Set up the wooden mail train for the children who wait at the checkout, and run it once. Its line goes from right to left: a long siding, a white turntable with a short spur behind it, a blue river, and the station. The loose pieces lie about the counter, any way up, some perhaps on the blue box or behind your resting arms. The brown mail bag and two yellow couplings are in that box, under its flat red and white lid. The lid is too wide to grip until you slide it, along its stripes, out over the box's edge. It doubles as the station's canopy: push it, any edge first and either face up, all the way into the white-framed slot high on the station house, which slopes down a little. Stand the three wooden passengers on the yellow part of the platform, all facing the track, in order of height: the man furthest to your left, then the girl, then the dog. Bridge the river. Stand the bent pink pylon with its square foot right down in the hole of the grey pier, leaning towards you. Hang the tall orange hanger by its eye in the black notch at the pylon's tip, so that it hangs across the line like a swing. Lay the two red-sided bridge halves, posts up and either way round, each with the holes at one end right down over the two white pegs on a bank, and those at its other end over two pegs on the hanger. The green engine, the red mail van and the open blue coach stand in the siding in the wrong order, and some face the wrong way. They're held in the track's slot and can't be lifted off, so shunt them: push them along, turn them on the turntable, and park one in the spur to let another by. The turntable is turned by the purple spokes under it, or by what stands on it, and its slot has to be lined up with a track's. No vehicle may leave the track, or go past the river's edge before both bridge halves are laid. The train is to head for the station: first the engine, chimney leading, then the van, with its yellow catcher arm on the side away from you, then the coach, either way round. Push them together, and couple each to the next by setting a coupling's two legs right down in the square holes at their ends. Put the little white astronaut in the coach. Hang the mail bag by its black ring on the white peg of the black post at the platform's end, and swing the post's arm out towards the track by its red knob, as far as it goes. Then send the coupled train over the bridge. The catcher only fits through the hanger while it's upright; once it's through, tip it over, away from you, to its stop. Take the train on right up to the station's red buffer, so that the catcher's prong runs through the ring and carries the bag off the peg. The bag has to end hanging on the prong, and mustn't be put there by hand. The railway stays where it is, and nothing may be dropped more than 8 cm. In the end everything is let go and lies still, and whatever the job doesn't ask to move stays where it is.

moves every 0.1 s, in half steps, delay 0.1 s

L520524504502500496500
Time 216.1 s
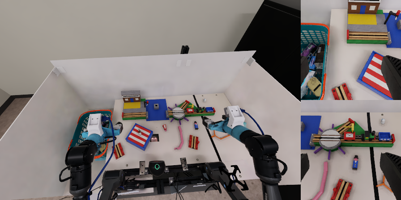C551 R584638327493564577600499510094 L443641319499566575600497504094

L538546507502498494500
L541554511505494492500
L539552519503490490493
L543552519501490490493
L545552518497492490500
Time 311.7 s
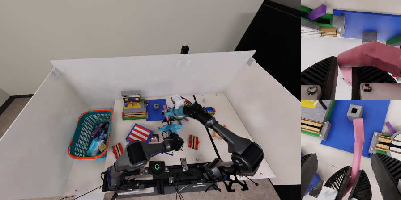C551 R526669359465577554591514539077 L529694354493550586401505489017

R453460512547498486513
R465470509533498491507 L475490484493502491490
R479484506518498497500 L454480468485504483490
R488498503506498498500 L441478459480506478490
R490504501 L435484457478506474490
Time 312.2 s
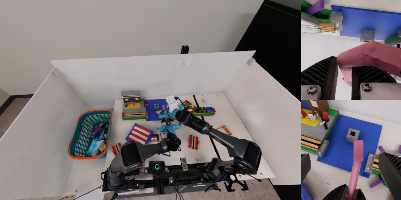C551 R521664360471567569592500539089 L525689350499554584401512491017

R492504501 L431488454478506474490
R490504501 L439492459480506476490
R490504501 L439490459480504472490
R492504499 L439486461482504469490
R494500500 L449490466484502473490
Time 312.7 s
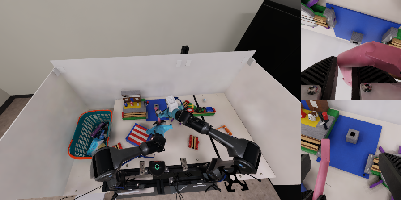C551 R521664360471567568592499540089 L511682343512562578406531490017

R498500500 L448486472486498469490
L442480475487494465490
L457488481490496471490
L462482495490490471490
L463476507488486469490
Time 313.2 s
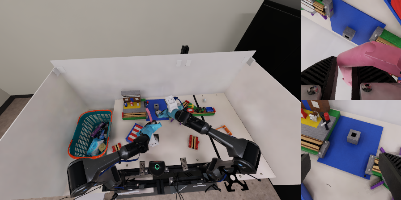C551 R520664360470566569591499541089 L499676339520562576415549482017

L470468522485482463490
L479462534483478461490
L494454548483480459490
L502450554485480457490
L509454565486482455490
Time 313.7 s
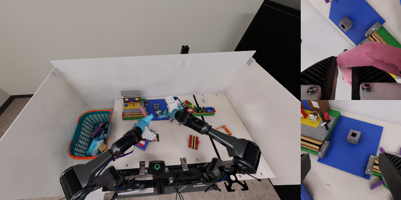C551 R520664360470566569591499541089 L492669345522565573432563463017

L512458571486484455490
L516458579488486453490
L520456582490488453490
L517466562495492465490
L519472568497492466490
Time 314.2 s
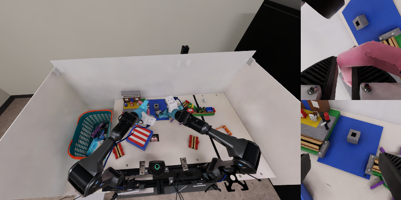C551 R520664360470566569591499541089 L493660360532566568460575447017

L518474578497492462490
L515480567497492466490
L518488574497492466490
L521496584493490463490
L518498578495490467490
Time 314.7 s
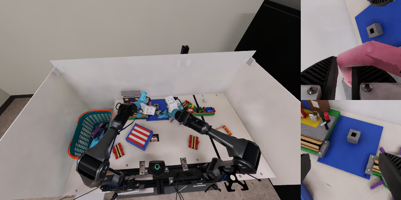C551 R520664360470566569591499541089 L497658371543562566477577441017

L518510574491488465490
L522518572487486461490
L525524568481484456490
L523528562479482456490
L520528552479480456490
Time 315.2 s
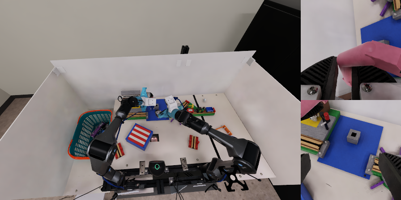C551 R520664360470566569591499541089 L502664383553560561500571430017

L518528546477478458490
L515526541477478458490
L513526539475476456490
L513526537473476456490
L511528535473474458490
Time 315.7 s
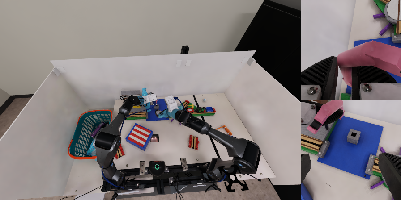C551 R520664360470566569591499541089 L508671387562556556524554419017

L504518528482480471490
L502518528484480473490
L500518528484480475490
L500522528482480475490
L494518524485482481490
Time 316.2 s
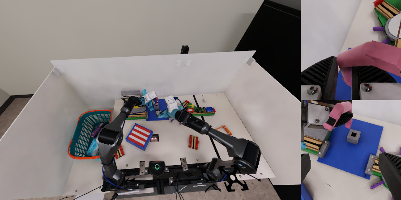C551 R520664360470566569591499541089 L511675390566552554539538416017

L492514521487484483490
L494514522489484483490
L494516524487484481490
L494520524485484481490
L494520522485484483490
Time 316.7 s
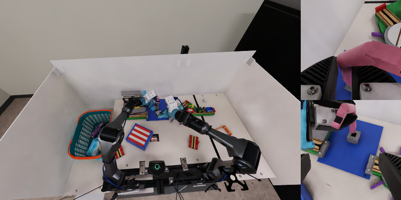C551 R520664360470566569591499541089 L512677391568550554546527416016

L492514519489486487490
L491508517495488492490
L489504517498490494490
L487504515498490496490
L487506515498490498490
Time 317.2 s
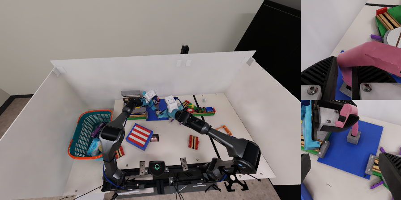C551 R520664360470566569591499541089 L513678392569549554550522416016

L487508515498492498490
L489506511498492498490
L493506508
L496504504
L496504500
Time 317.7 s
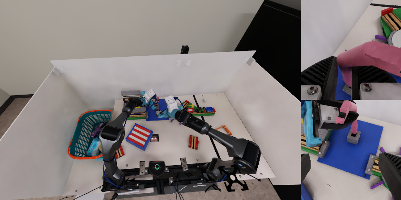C551 R520664360470566569591499541089 L511679394567548556554521418016

L500504498
L500504498
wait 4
L502498496
L505496492
L505502492
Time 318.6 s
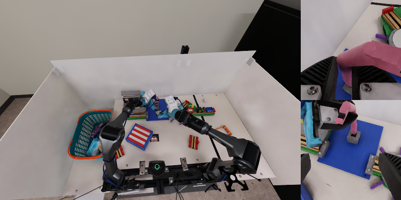C551 R520664360470566569591499541089 L511680394567549556554520418016

L504504494
L504498496
L506494496
L506492496
L506492496
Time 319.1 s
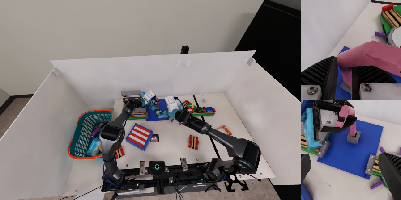C551 R520664360470566569591499541089 L511681393567549556554520418016

L506492496
L506492496
L506492496
L504492496
L502492498
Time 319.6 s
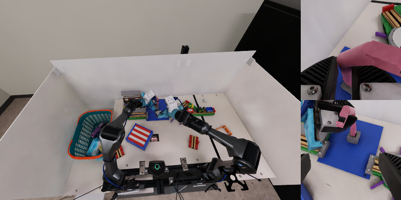C551 R520664360470566569591499541089 L511681393566549556554520419016

L500494500
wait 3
L498494504
L495490508
L496494506
L498500506
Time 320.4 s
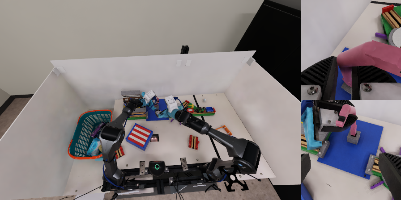C551 R520664360470566569591499541089 L511680393566549557554521419016

L498504504
L498504504
L498504504
L496504504
L498504504
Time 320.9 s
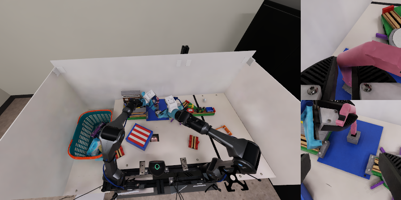C551 R520664360470566569591499541089 L511680393566549557554522419016

L498504502
hold
hold
hold
hold
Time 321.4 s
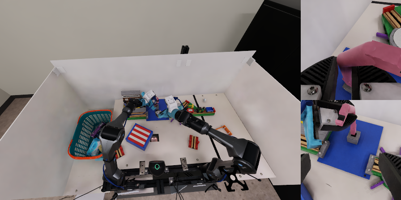C551 R520664360470566569591499541089 L511680394566549557554521419016

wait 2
L504492498
L508488497
L506496496
L506504494
L506506494
L506504494
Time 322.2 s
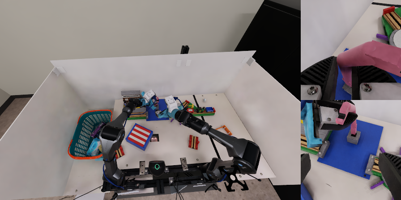C551 R520664360470566569591499541089 L511680394567548557555520419016

L504506494
L504506494
L504508494
L504508494
L502506496
L500504498
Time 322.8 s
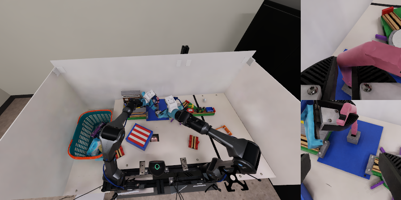C551 R520664360470566569591499541089 L512680393567548556554520418016

hold
hold
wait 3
L496494502
L492490503
L492496503
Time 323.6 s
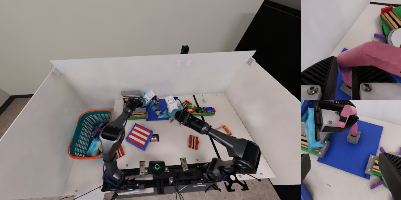C551 R520664360470566569591499541089 L512681393567549556553521418016

L491500507
L491498507
L492498505
L494498506
L494498506
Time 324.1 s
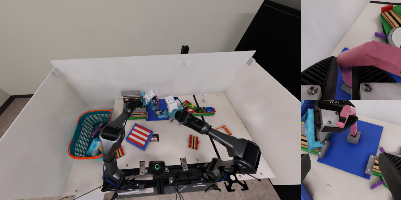C551 R520664360470566569591499541089 L512681393567549556553522418016

L494500506
L494500506
L496500504
hold
hold
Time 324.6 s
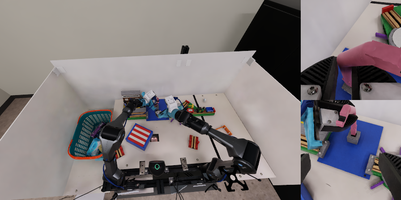C551 R520664360470566569591499541090 L511680394567549557554521418016

hold
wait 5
L502504500
L500510500
L500514500
L500518498
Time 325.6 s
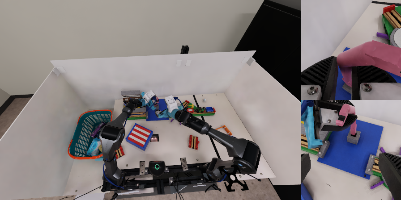C551 R520664360470566569591499541090 L511681394567548557554521419016

L498516498
L498512498
L496512498
L496512498
L496510498
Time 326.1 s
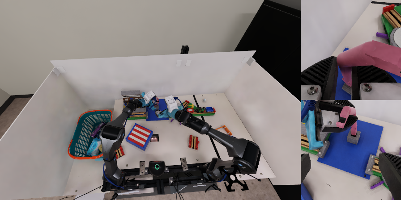C551 R520664360470566569591499541090 L511682394567547557554522418016

L496510498
L496510498
L496510498
L496510498
L498510498
L498510498
L498508500
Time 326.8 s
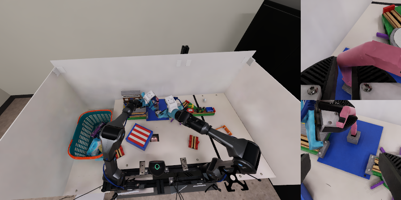C551 R520664360470566569591499541090 L511682394567547557554521419016

L498508500
L498508500
L498508500
L498508500
L500506500
L500506498
L500506500
L500506500
L500506500
L500506500
L500504500
L500504500
L500504500
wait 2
L500494500
L500484500
L500478500
L500472500
L502474500
L502474498504504498490
